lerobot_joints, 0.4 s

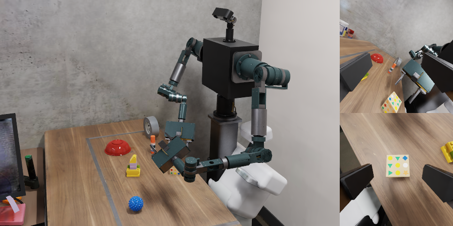R joints -59 102 26 -83 16 74 14, 347 151 102, 31 45 -84, 82 -57 0, 80. L joints -100 -70 94 -81 -119 83 56, 480 272 236, 10 -99 14, -82 -1 57, 80. Camera 944 1675 914, -32 -88 -34, -94 34 0
{"right_j1.pos": -59.1, "right_j2.pos": 102.4, "right_j3.pos": 26.2, "right_j4.pos": -82.8, "right_j5.pos": 15.8, "right_j6.pos": 74.3, "right_j7.pos": 13.7, "right_grip.pos": 99, "left_j1.pos": -99.7, "left_j2.pos": -69.6, "left_j3.pos": 94.2, "left_j4.pos": -80.7, "left_j5.pos": -118.8, "left_j6.pos": 83.4, "left_j7.pos": 56.2, "left_grip.pos": 100}

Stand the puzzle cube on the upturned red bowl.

{"right_j1.pos": -60.3, "right_j2.pos": 103.2, "right_j3.pos": 25.8, "right_j4.pos": -75.3, "right_j5.pos": 15.3, "right_j6.pos": 66.8, "right_j7.pos": 11.6, "right_grip.pos": 100, "left_j1.pos": -99.7, "left_j2.pos": -69.6, "left_j3.pos": 94.2, "left_j4.pos": -80.7, "left_j5.pos": -118.8, "left_j6.pos": 83.4, "left_j7.pos": 56.2, "left_grip.pos": 99}
